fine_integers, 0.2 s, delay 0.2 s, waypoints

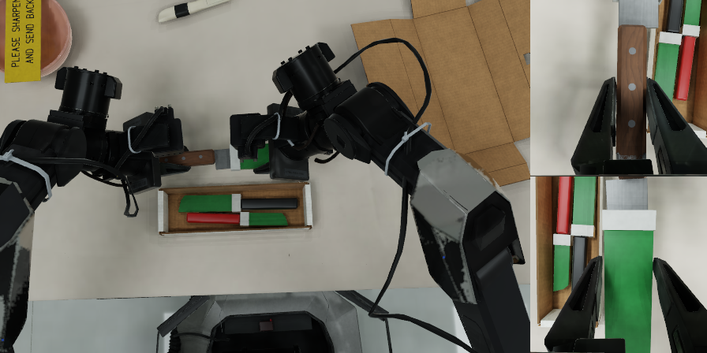R 386 -1 113, 0 57 -82, 100 -3 -2, 35. L 388 117 112, 4 -65 -76, -100 -6 1, 21. Camera 202 5 909, 19 -1 -98, -7 -100 0
38641,-112,11274,-19016,-18412,-5756,3549,38775,11695,11158,18708,-17548,6899,2105

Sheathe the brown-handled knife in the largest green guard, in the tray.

38172,1881,11925,-18322,-18359,-6292,2556,38250,9719,11569,17922,-17574,7217,0
